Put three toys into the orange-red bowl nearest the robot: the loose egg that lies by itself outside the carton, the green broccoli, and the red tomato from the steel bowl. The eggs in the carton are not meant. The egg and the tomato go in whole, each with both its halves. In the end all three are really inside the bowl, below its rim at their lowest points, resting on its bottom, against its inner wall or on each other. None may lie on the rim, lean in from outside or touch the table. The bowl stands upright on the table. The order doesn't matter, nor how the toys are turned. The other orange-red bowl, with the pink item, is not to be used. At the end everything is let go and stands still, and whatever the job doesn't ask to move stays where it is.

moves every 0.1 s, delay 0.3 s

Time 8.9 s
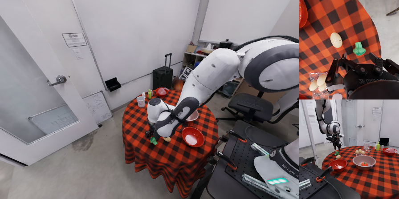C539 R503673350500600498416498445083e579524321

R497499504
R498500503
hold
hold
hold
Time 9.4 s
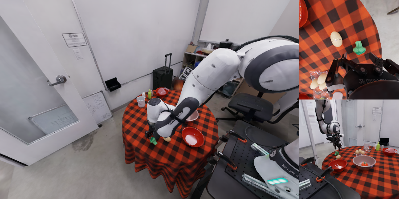C539 R502673351500600499416499446083e578524320

hold
hold
hold
hold
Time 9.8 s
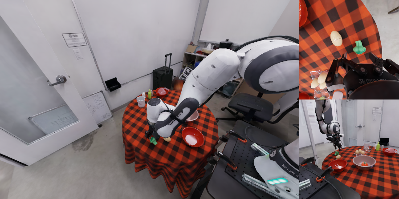C539 R502673351500600500416500446083e578524320

hold
R496502496500496500500
R492504493500492500500
R490512491500486500500
R490520490499482500500
R492524492499485500500
R494526496498490500500
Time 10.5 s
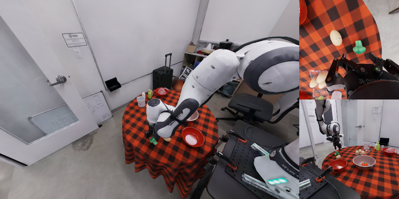C539 R501673351500600501418500443083e578525320

R496522498498494500500
R496518499498496501500
R496512499499497501500
R496508499499497501500
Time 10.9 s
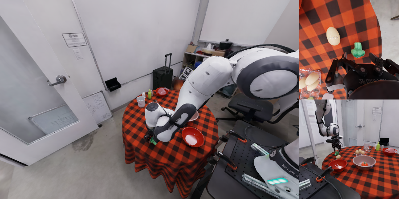C539 R500679349501600501425501434083e575530320

R497504499
R498501499
R498501499499498501460
R498501499499498501460
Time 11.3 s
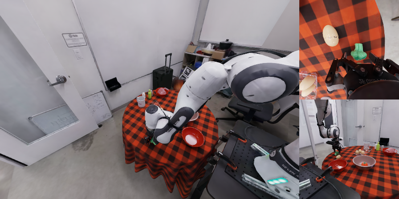C539 R500684349501600501426501433083e574534321

R499501499499498500460
R499501499499498500460
R499501499499498500460
R500501498499498500460
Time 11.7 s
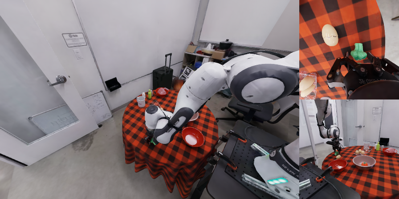C539 R499684349500600501426501433066e574534321

R500501498499498500460
R500501498499498500460
hold
hold
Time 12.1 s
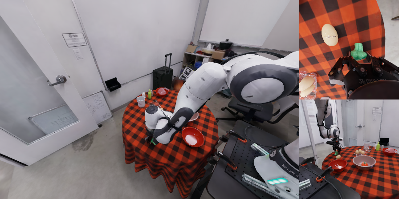C539 R499684349500600501426501433056e574534321

hold
hold
hold
hold
hold
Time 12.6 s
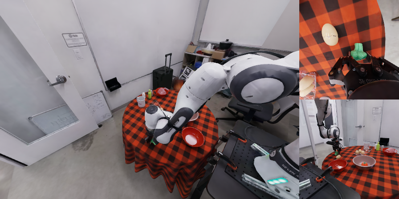C539 R499684349500600501427501432056e574534321

R500493499
R501485499
R507472500
R515458501
R538448504
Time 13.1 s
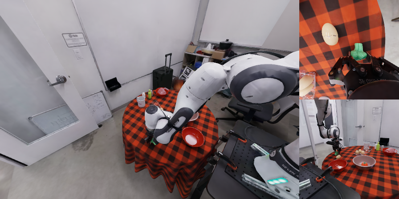C539 R499684349500600501427501431056e574534321

R560442505
R582445505
R594450504
R601458502
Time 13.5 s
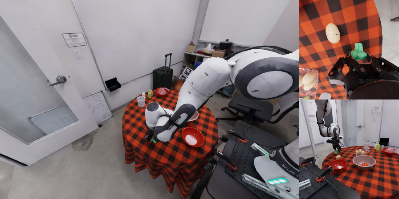C539 R501678350499600501427500431056e577529321

R603463500
R603467500
R602470500
R598474501
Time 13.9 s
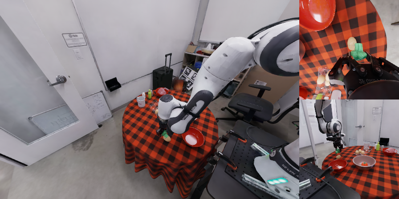C539 R523668354501600500427501432056e588514323

R594477502
R581482502
R570486501
R550491500
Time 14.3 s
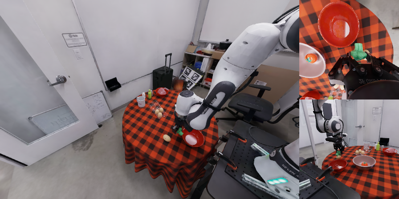C539 R550664356501600499427500432056e600503324

R536495499
R521494498
R512493498
R508492499
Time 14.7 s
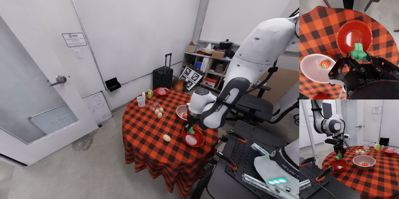C539 R568663358501600499427500432056e607499326

R507491499
R507491499
R507491499
R507491499
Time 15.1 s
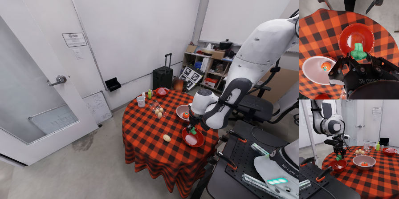C539 R571664357501600499427500432055e608499326

R507491500
R507492500
R505493500
R503494500
R503495500
R502496500
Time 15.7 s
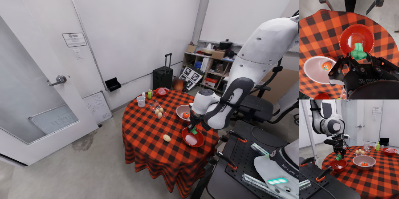C539 R572663357500600499427500432055e608498326

R502496500
R502496500
R502496500
R502496500
R502497500
R502497500
hold
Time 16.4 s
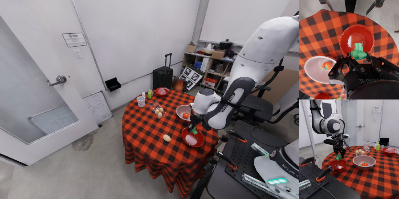C539 R572663357500600500427500432055e609498325

hold
hold
hold
hold
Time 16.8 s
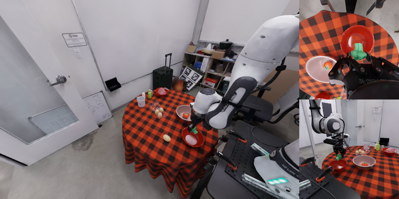C539 R572662357500600500427500432055e609497325

R499507500
R498513500
R497526500
R496539499
R496546499
R495550501
R494546503
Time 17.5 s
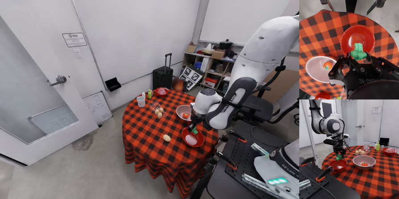C539 R573663357499600501427500431055e608499326

R494541504
R494533504
R494526504
R494519504500501500514
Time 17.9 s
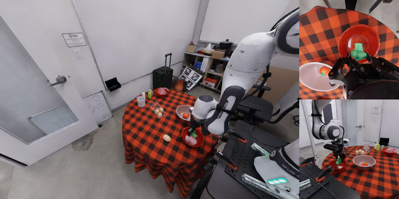C539 R573673356500600500427500431055e602506330

R495515504500501500511
R495512503500501500511
R496511502
R496510502
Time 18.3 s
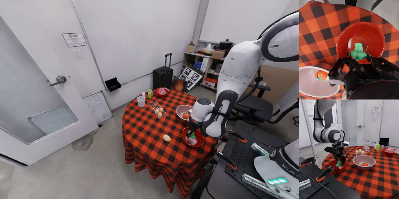C539 R573678356500600500427500431059e599511333

R497510502
R497503502
R497495502
R496480501
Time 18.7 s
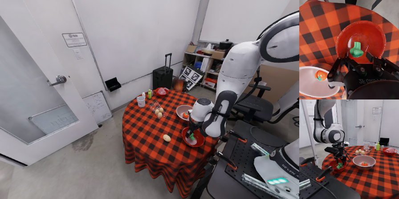C539 R572679357499600500427500431067e599511333

R495465501
R478457498499502499511
R461454494498503498511
R439470490498505498508
R424487489498506498500
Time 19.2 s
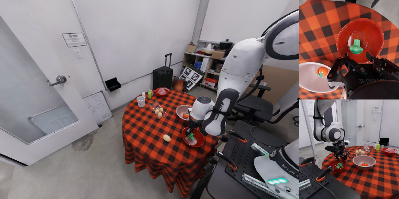C539 R571674358498600502427500431068e600508331

R418507488497506498500
R417522489497507498500
R429533493497506498500
R440539496497505497500
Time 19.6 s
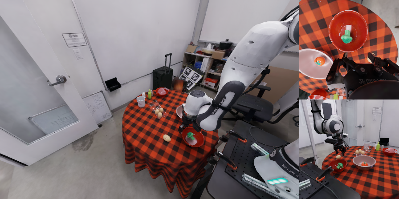C539 R555663357498600502426500433077e601502324

R459540499497504497500
R473537500497503497500
R485528501497503497500
R492520500497503498500
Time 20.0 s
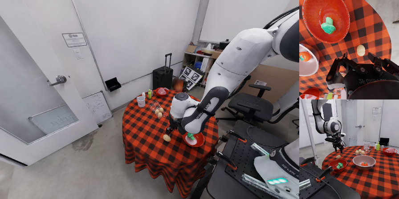C539 R535667355498600502424500436077e592508322

R494514499498502498500
R496510498498502498500
R497509498498502498500
R497509497498502498500
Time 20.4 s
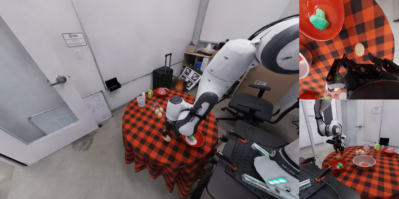C539 R530672355498600502423500436077e587514323

R497510497498502498500
R497510497498502498500
R497510497498502498500
R498510497498502498500
R498510497498502498500
R498509497498502498500
R498508497498502498500
R498507497498502498500
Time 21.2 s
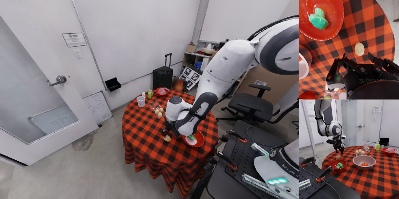C539 R530673355498600502423500436077e587514323

R498506497498501498500
R498506497
R498506497
R498506496
